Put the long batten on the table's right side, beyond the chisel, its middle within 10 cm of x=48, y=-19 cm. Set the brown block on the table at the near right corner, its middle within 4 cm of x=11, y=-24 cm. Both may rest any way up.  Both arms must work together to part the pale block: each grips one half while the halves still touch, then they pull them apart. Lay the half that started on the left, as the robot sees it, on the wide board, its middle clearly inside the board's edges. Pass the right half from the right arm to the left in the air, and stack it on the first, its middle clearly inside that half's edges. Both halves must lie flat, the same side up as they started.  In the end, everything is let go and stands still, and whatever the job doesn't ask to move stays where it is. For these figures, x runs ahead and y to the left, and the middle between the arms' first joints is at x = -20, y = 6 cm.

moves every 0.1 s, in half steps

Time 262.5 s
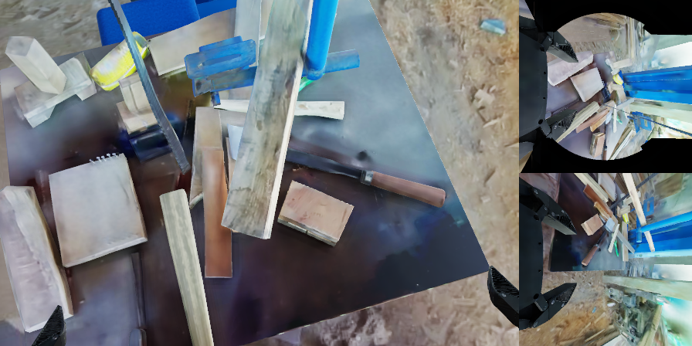C569 R589658289470559575593502536108e597614158 L426657274515558580598500482108e448621146

R479514505490494496500
R458526510483488492500
R427530519477478486492e606544600
R411542521471474484492e610574660
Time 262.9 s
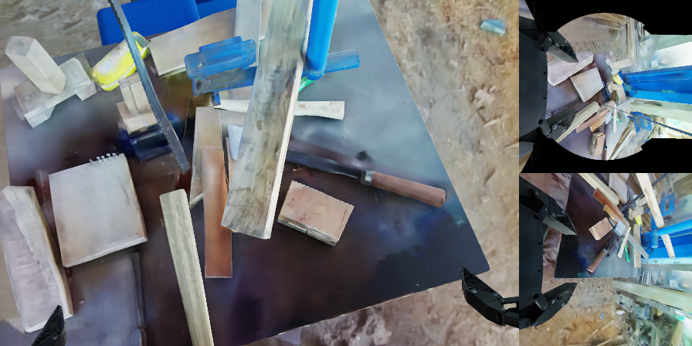C569 R580667289469573561590502543105e609620171 L426657274515558580598500482108e448621146

R420530523477474484490
R434514526486480489494
R450508521491486492500
R459506517494490494500e552492599
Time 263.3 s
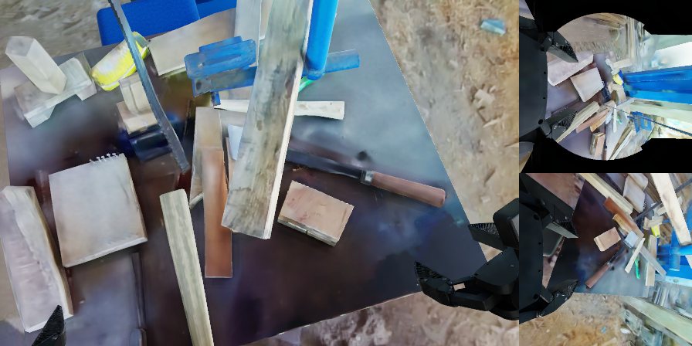C569 R567672292468582548584501554097e618632198 L426657274515558580598500482108e448621146

R466514509488492492500e558478602
R463516509487492490500e538488611
R439520506484490488492e533482631
R419524501484490488492
